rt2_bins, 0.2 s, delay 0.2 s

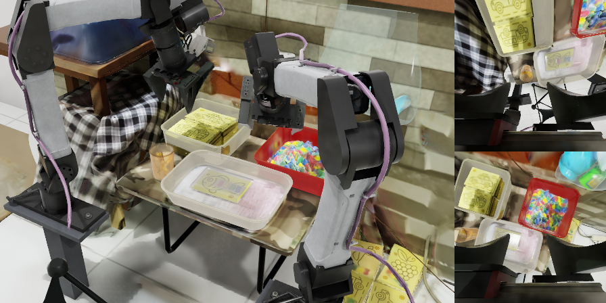R 299 -71 177, 72 21 -66, 29 -96 0, 86. L 264 159 194, 32 -9 -94, -19 -98 3, 86. Camera -569 -419 721, 74 39 -55, 48 -88 1

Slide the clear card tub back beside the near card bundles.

0 127 127 129 128 128 128 0 124 129 130 128 127 127 0
